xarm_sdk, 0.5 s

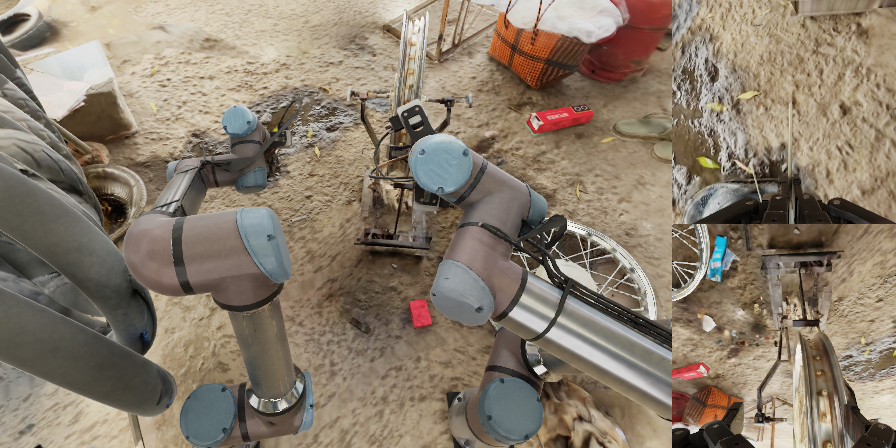R 449 -140 476, 70 -15 -70, 17 98 -4, 87. L 713 228 163, 42 -11 -90, -91 -8 -41, 5. Camera -106 49 1092, 53 -1 -85, -1 -100 0
right.set_servo_cartesian([449.2, -139.9, 475.6, -176.4, 45.6, 172.7])
right.set_gripper_position(846)
left.set_servo_cartesian([713.2, 227.7, 163.0, -155.4, -7.6, -88.7])
left.set_gripper_position(51)

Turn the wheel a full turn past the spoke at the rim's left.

right.set_servo_cartesian([449.2, -140.0, 475.7, -176.4, 45.7, 172.7])
left.set_servo_cartesian([695.8, 138.3, 214.9, -136.0, -8.3, -99.5])
left.set_gripper_position(1)
